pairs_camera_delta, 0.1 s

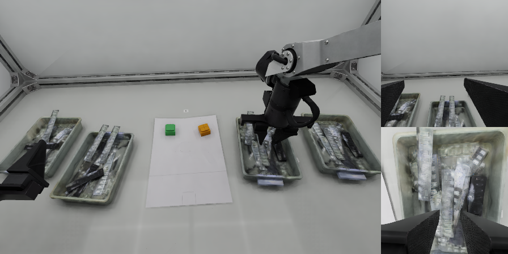R 210 40 510, 4 68 73, 100 4 -9, 31. L -304 33 324, 3 -73 68, 100 0 -4, 88. Camera 456, -3 -68 -73

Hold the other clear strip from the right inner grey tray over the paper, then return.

R: position x=-14 y=-38 z=-6 rotation rx=+6.7 ry=+2.7 rz=+2.1 grip=+5 | L: position x=+0 y=+0 z=+0 rotation rx=+0.1 ry=+0.0 rz=+0.0
